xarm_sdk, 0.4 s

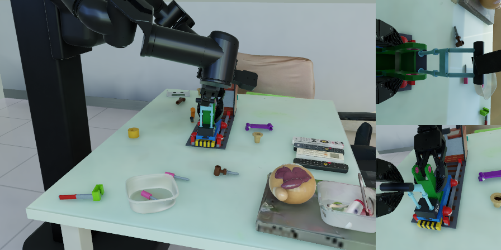R 382 -7 193, -31 67 -68, 4 -70 -71, 15. L 377 91 91, 4 -71 -71, -100 -7 1, 42. Camera 648 -1114 556, -26 89 -37, 96 28 0
right.set_servo_cartesian([382.2, -6.7, 192.7, -133.8, 11.0, 14.6])
right.set_gripper_position(121)
left.set_servo_cartesian([376.6, 90.8, 90.7, 179.3, -45.1, -85.6])
left.set_gripper_position(337)

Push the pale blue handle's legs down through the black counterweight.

right.set_servo_cartesian([382.5, -6.7, 183.0, -134.0, 11.0, 14.5])
right.set_gripper_position(0)
left.set_servo_cartesian([376.6, 91.0, 90.7, 179.3, -45.1, -85.6])
left.set_gripper_position(0)
